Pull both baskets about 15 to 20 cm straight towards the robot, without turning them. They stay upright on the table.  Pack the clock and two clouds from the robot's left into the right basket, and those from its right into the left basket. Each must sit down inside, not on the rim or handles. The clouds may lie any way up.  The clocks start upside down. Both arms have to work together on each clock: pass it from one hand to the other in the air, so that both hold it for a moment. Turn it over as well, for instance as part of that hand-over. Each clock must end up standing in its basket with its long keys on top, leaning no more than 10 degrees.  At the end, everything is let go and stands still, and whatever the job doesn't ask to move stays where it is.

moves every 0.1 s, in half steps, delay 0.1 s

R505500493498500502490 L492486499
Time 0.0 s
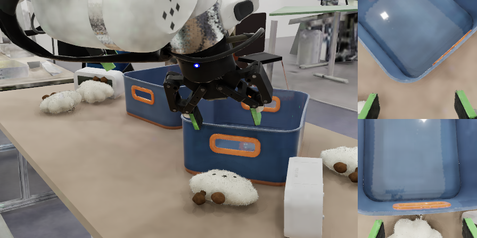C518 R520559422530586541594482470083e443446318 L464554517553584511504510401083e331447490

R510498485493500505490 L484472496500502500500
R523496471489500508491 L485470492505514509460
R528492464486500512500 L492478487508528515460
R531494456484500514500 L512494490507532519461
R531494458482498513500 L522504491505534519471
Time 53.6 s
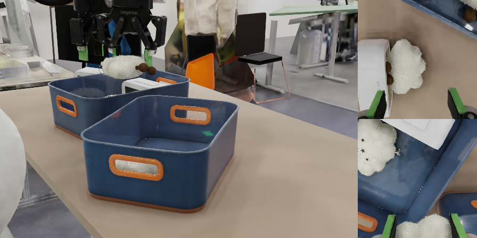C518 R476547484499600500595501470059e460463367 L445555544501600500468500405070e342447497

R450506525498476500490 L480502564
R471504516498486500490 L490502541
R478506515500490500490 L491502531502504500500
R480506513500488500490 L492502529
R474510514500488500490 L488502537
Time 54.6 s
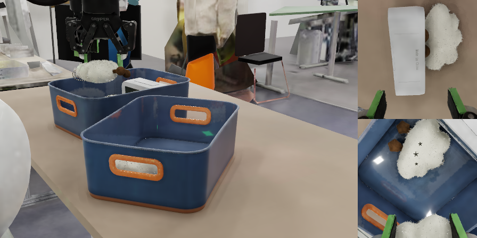C518 R460551492500600500600500495059e458468373 L438556563501600500464500407070e344448500

R497510504 L496502516
R497510504502498500490 L496502516
R497506504 L498500512
L501498504
hold
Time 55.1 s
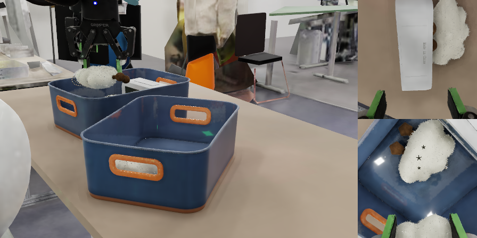C518 R459554492499600500600501496059e458468374 L437556566500600500464500407070e345448501

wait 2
R500508498500498500490 L502506500500502500500
R501518496500496498490 L502512502
R500540498 L502526502
R500554500 L500538502
R502562500 L502544502
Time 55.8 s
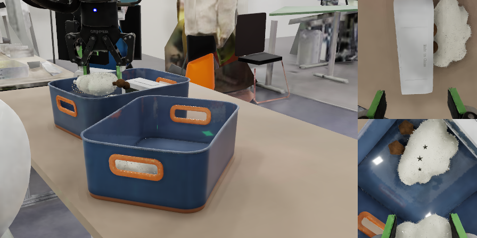C518 R459557492500600500600500498059e458468374 L437558566500600500463500407070e346448502

R504554501502500500490 L502540502
R502532502 L502524502
R500524502 L500518502
R500524500 L500516502
R500530500 L500520502
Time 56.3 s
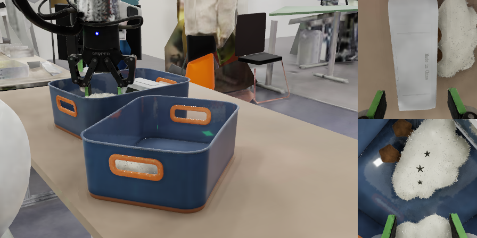C518 R460569492499600501600501498059e459470376 L437566566500600500463500407070e350449503

R502524502 L502518502
R502516502 L502512502
R500514502 L502510502
R500516502 L502510502
R500516502 L500510502
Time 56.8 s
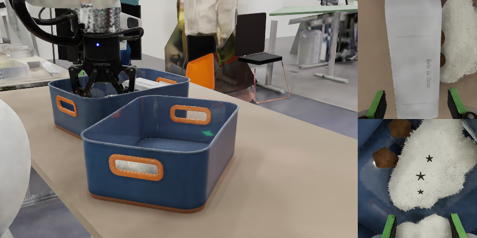C518 R460574492499600501600501498059e460472377 L437570566500600500463500407070e352449503

R502514500 L500508500
R502506500502500498514 L500504500500502500460
R500502500502500498510 L502502502500502500460
R500500500500500500510 L502502502500500500460
R500500500500500500505 L502500502500500500460
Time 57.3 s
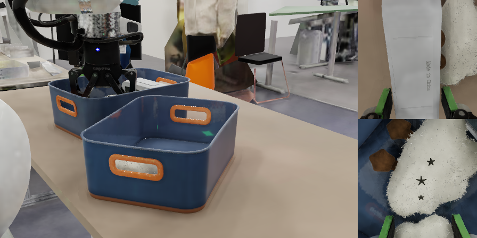C518 R460576492500600501600500498063e460472378 L437571566500600500462500407057e352449504

L502500502500500500460
L502500500500500500460
L500500500500500500460
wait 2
R500486500 L501484504
R500468500 L503470507
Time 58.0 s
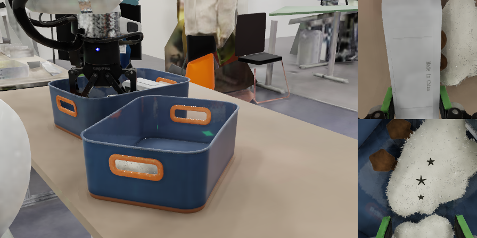C518 R460576492500600501600500498069e460472378 L437571567500600500462500407048e353449504

R501432492 L507432507496500497490
R502406486502500502500 L508406503492500497490
R504402472507502505500 L512402486485500492490
R510412461509502507500 L517416468479500489490
R514440449513500510500 L519446452474500484490
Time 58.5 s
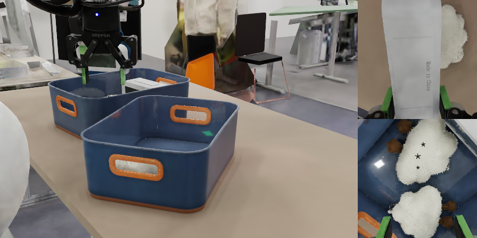C518 R461557489498600505600502497069e458464369 L440553566505600492463495407048e347448502

R512450449515500510500 L518458448472500484490
R514466446518502513505 L517470440470498483490
R512468445522502513505 L520476434470498483490
R515472456530502519505 L521482430468500481490
R514476464531502521500 L518488432468500481490
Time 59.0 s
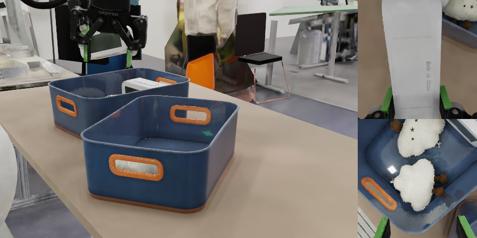C518 R464546478489597519599512497073e455453351 L445544553518594470462479410048e343447501

R511480477533502523500 L516488432468498481490
R511480483533502521500 L519488430470498481490
R510480489533500521500 L517486428468500481490
R510482489533500523500 L517488430468500481490
R509482495533500523500 L518488432468498481490
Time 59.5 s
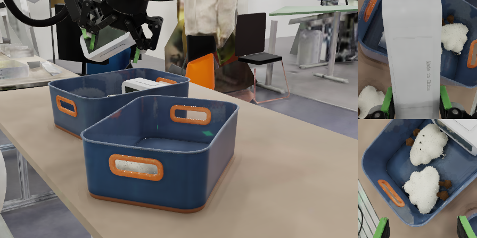C518 R468539472470582549594533502074e448448336 L450541533534575443457459420048e340447501

R510482498533502523500 L518488432470498481490
R506482499531502523500 L519488430468500483490
R506480499533500523500 L518486432468500483490
R508482499533500523500 L518488434468500481490
R510482500533500523500 L518490432468498481490
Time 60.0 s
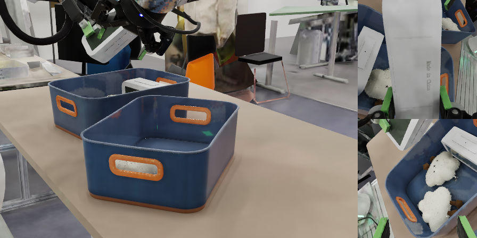C518 R471534472457557570586550512074e449447333 L455538515544550426449446433048e341447501

R508482501533500521500 L518488432468498483490
R509482505533500523500 L518488432470500483490
R507484505531500523500 L520488434470500481490
R509486505529498521500 L517490440472500484490
R506490503520500513500 L510494459479500489490
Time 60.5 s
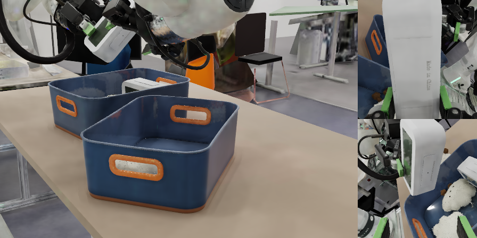C518 R474530473449529581576560526074e452448335 L459535500550524417441439447048e346448502

R502492502515500510500 L509492469485500492490
R500488502513500510500 L508490473485500492490
R502490502515498510500 L507494467485500494490
R506496501513498508500 L506498473489500494490
R502496502509498507500 L505494481493500495490
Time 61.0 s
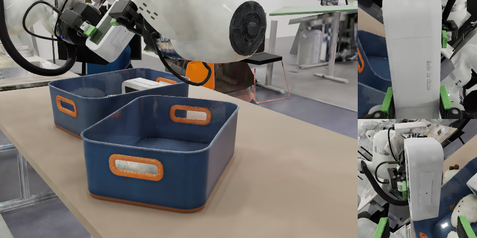C518 R476528473447510584569563536074e457449338 L462533490552505415436436457048e352449502

R497494504505500505500 L502494488494500497490
R500494502506500503500 L502498488494500497490
R500496502508500503500 L502498484492500497490
R500496500507498505500 L503496482492502497490
R500496500507498505500 L504496484493502495490
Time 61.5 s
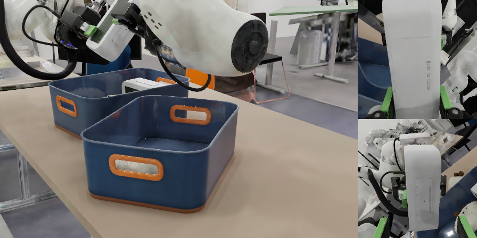C518 R476527474447504585567564539074e458450340 L463533487552500415434436460048e354449502

R500496500 L501496490
L501498496
hold
R498498502 L498496498
L498498498
L498498498
L498496498
hold
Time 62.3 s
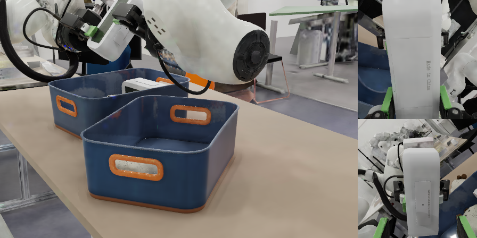C518 R476527474447500585565564541074e460450341 L463532485552496414433436463048e356450502

hold
hold
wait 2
R492500511
R485500522
R479500533
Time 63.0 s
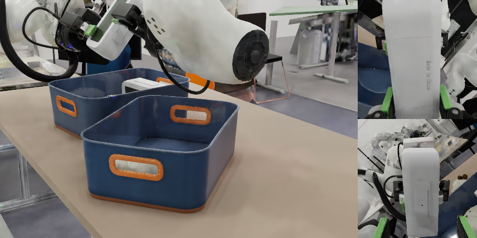C518 R476527474446500584565564542074e460450341 L463532485552496414433436463048e355450502

R481500534
R484500528498504500500
R489500523
R489500517
R494500513
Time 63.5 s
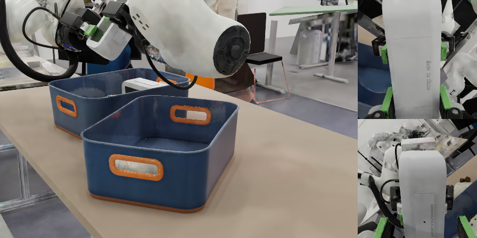C518 R471527481447500585565564541074e460451344 L463532485552496414433436463047e355450502

R496502514
R494500515
R492500515
R494500511
R497502506500500500460
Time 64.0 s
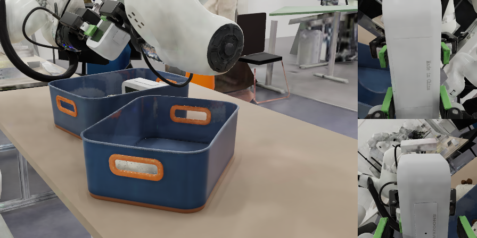C518 R469527484447500585565564541074e460452345 L463532485552496414433436463047e355450502

R499500504500500500460
R500500502500502500460
R500500502500502500460
R500500500500502500460
R498500500500500500460
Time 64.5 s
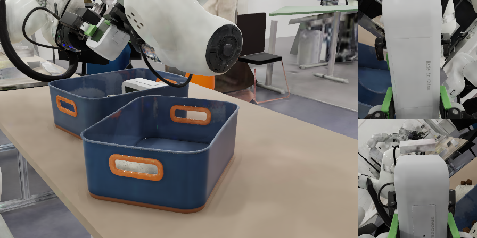C518 R469527485447500585565564540047e460452346 L463532485551496414433436463047e355450502

R498500500500500500460
R498500500500500500460
hold
hold
L500500500500500500536
L500500500500498500536
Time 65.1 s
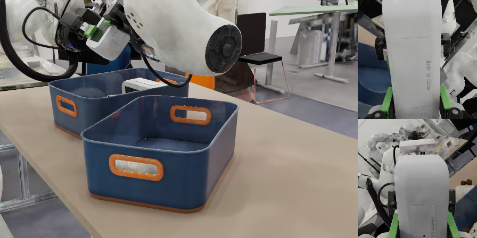C518 R469527485447500585565564540047e460452346 L463532485551496414433436463047e355450502

L500500502500498500536
L498502502500500502529
R514498486 L493500509500500500519
R520498473 L487502518500500500510
R531500454499498492490 L477502535502500500500
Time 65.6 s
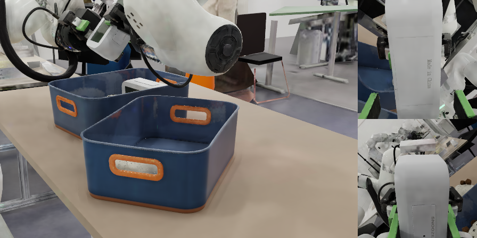C518 R470527484448500585565564540047e460451345 L463532486552496415433436462082e355450503

R537502445496498485490 L467504544504502503500
R532504462492498474490 L462508549509502505500
R523506481489498466490 L463510547515500506500
R516508502488496462490 L466514539523500510491
R515508506487494464490 L467516533526500512491
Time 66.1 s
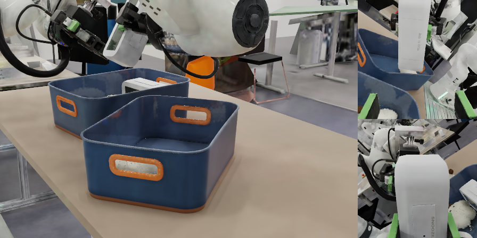C518 R478528475449516584577551538047e457449338 L455535497552505415435437457082e350449504

R515512506487492464490 L468520527528502512493
R515510506487492464490 L468522527528502512500
R513508506487490466490 L468522526528502514500
R515508506485490465490 L470520526530500515500
R517510507485488465490 L472520526530500515500
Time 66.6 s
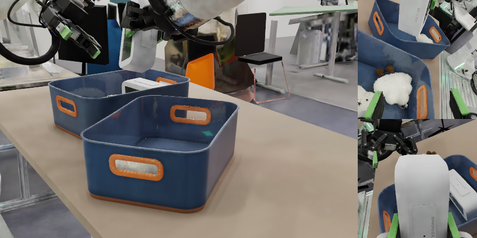C518 R481530476452539578587529539047e455449337 L448539504549530418441443443074e339447502

R517510507485488465490 L475522529530502515500
R515512506485486467490 L481522530528502514500
R519510505485484467490 L487522532528502514500
R518510505485484467490 L489520533528502512500
R520510503484484469490 L493520535530502515500
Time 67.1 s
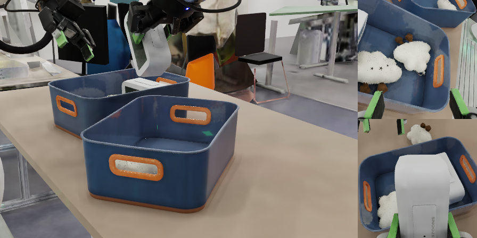C518 R485532477459564565587505550047e455449339 L443545513542558431447454429074e331447498

R518512501482482469490 L497520536530502515500
R518510499482480469490 L499520534530504515500
R519512495482480471490 L501520536528504514500
R520512491482480473490 L504522539528502516500
R520512487480480473490 L508524542528502516500
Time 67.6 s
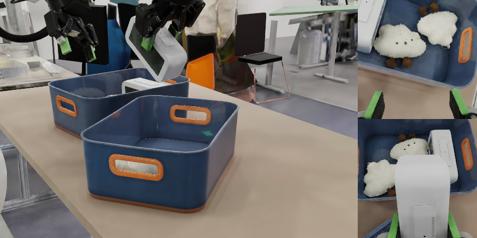C518 R490535476470582548575489565047e456450342 L443550522532579448449468420074e332447496

R522510485480478473490 L510522540528504516500
R521512479480478475490 L510520542528504516500
R522514475479478477490 L512520542528504516500
R523516469479476477490 L514522543530504517500
R521514465477474478490 L516522543530504517500
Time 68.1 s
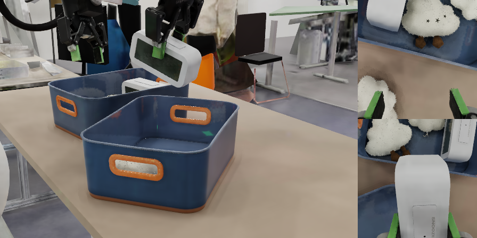C518 R494538470483594528557487581047e457451344 L446556532518593469450482416074e339447497

R525516455477476480490 L518520543528502516500
R528516452479476481490 L516520543526502516500
R517512468488486488490 L510512528517502511500
R510508473491490493490 L509508522513502508500
R510508471491490493490 L505506521511502506500
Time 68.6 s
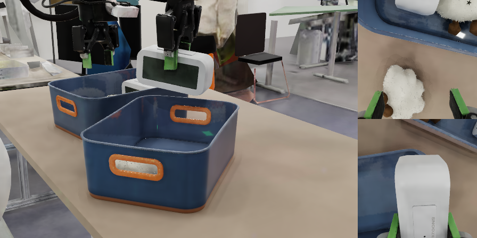C518 R499542461493599510539493592047e457451345 L450560540506599489448494415074e347448498

R513510466489490492490 L507510521513502508500
R510508473491492493490 L508510515509500505500
R507504483495496495490 L504506513506500503500
R506502487496496497490 L502504510504500503500
R506502485496496497490 L501504508504500503500
